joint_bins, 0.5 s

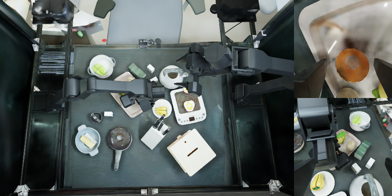R joints -1 69 77 -46 0 1, 53 -113 300, 12 78 -62, 99 -16 -1, 86. L joints -7 128 102 -68 -10 67, 36 47 27, 16 6 -98, -40 92 -1, 59. Camera -189 17 1000, 21 -1 -98, -5 -100 0

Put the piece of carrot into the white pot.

128 128 128 128 128 128 255 128 126 125 128 128 127 60
